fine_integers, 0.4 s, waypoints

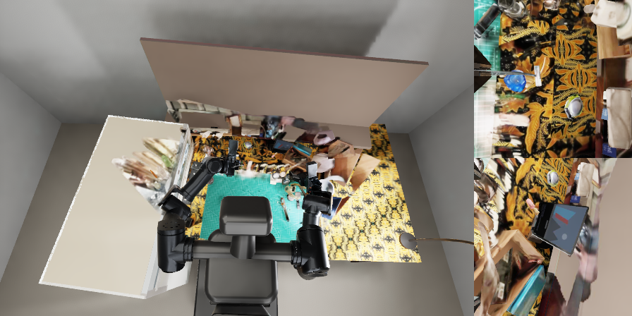R 461 -317 157, 78 24 -58, 28 -96 -2, 107. L 488 49 148, 45 -4 -89, -9 -100 0, 2. Camera -46 25 1405, 41 0 -91, 3 -100 1
46093,-31727,15657,-26424,-3671,-13572,10660,48814,4874,14775,30309,-1374,7203,182

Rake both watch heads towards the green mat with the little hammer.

46093,-31727,15657,-26424,-3671,-13572,10660,49121,1299,13975,30034,-973,8485,0
